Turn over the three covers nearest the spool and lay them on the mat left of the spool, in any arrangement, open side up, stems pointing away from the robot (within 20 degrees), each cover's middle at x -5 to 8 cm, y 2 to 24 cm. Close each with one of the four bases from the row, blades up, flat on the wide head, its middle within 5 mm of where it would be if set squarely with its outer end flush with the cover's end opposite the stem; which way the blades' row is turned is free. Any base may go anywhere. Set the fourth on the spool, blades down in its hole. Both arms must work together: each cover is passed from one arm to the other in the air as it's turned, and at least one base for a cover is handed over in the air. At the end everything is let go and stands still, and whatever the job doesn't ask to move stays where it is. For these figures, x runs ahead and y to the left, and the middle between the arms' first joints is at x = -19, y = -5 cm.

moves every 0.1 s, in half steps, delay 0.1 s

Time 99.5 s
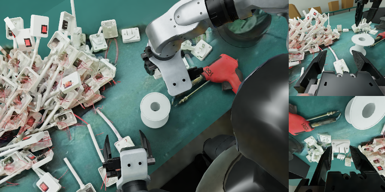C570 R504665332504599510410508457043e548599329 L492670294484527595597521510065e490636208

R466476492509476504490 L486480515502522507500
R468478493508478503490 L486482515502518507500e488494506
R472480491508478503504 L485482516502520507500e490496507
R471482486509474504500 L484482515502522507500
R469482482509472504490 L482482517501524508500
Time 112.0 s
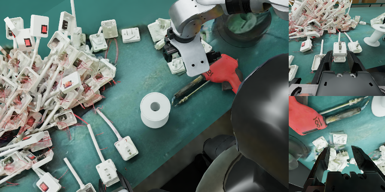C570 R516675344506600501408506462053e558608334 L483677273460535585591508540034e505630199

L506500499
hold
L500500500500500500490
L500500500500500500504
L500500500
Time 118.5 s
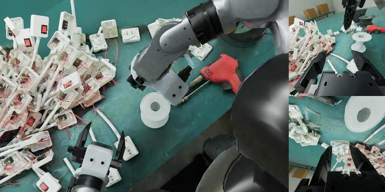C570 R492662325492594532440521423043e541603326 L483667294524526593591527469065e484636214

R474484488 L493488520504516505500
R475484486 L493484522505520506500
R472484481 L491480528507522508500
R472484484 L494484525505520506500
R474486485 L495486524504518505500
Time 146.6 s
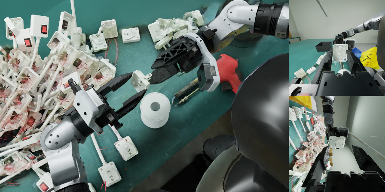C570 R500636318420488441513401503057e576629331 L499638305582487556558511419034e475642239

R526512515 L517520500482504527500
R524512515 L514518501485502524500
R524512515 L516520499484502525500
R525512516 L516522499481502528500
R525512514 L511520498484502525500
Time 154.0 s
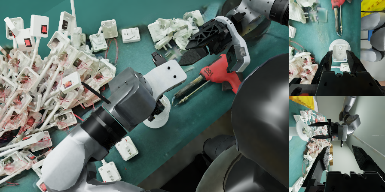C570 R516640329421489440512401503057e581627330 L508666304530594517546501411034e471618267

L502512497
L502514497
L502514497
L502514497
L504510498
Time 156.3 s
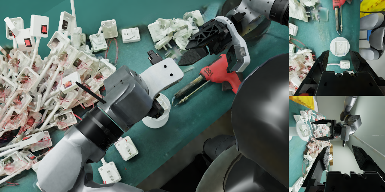C570 R516640329421489440512401503057e581627330 L506663303530594516547500412053e470615265

L494474488
L494478491
L498480493
L499482494
L501486496
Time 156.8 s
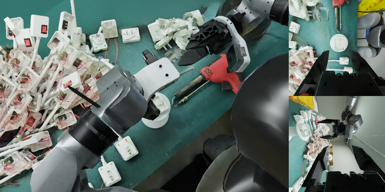C570 R516640329421489440512401503057e581627330 L504659301530594516547500412053e469612263

L502490497
L504492498
L503492500
L503492500
L503494500
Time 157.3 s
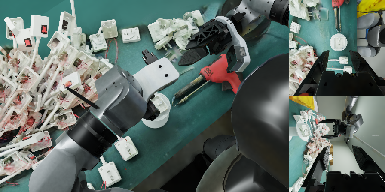C570 R516640329421489440512401503057e581627330 L503658301531594516547500412053e469611262

L503496500
hold
hold
hold
hold
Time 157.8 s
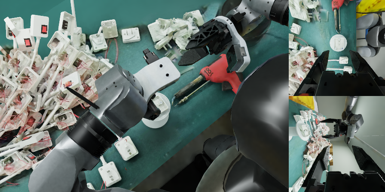C570 R516640329421489440512401503057e581627330 L504657301531594516546500411053e469611262

hold
hold
hold
hold
hold
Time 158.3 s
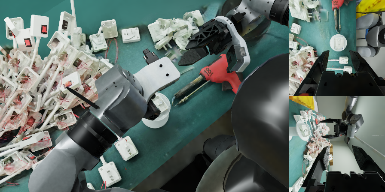C570 R516640329421489440512401503057e581627330 L504657301531594516546500411053e469611262

hold
hold
hold
hold
hold
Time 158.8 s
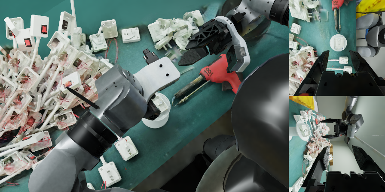C570 R516640329421489440512401503057e581627330 L504657301531594516546500411053e469611262

done
